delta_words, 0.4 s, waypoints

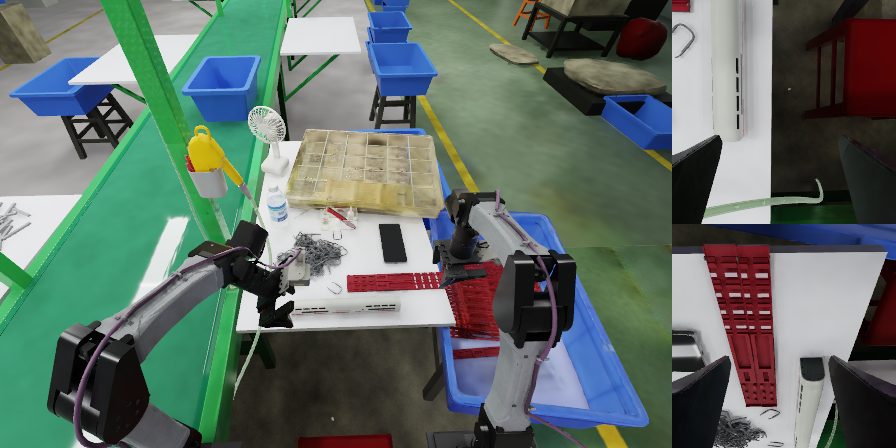R 280 715 492, 8 100 -1, 3 -1 -100, 74. L -112 676 370, 71 70 1, 4 -3 -100, 86. Camera 816, -1 73 69, 100 1 0

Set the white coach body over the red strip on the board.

R down 1 tipaway 0 open 1 L left 4 up 4 near 6 tipaway 1 cw 1 tipright 1 open 1
